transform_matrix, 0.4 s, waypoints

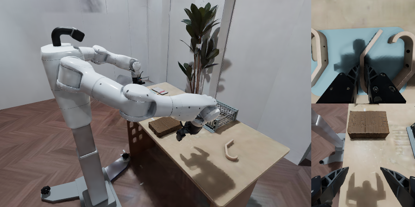R 451 -396 86, -2 42 -91, 100 4 0, 88. L 517 341 20, 0 -17 -99, -100 -2 0, 9. Camera -51 -930 688, 44 75 -49, 86 -51 0
right matrix: -0.037 0.999 -0.020 0.451 0.905 0.042 0.423 -0.396 0.424 -0.003 -0.906 0.086; gripper: 0.088
left matrix: 0.025 -1.000 0.004 0.517 -0.985 -0.025 -0.172 0.341 0.172 0.000 -0.985 0.020; gripper: 0.009

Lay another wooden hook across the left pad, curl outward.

right matrix: -0.024 1.000 -0.012 0.451 0.905 0.027 0.425 -0.396 0.426 0.000 -0.905 0.085; gripper: 0.089
left matrix: 0.027 -1.000 0.004 0.516 -0.985 -0.027 -0.173 0.337 0.173 0.000 -0.985 0.047; gripper: 0.000
